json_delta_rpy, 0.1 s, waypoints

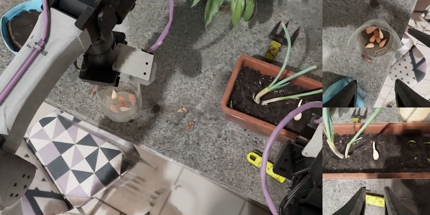R 253 -309 208, 69 -22 -69, -30 -95 0, 20. L 363 78 198, 3 -1 -100, -100 7 -3, 40. Camera 78 -56 854, 32 3 -95, 10 -99 0

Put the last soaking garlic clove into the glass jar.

{"done": true}
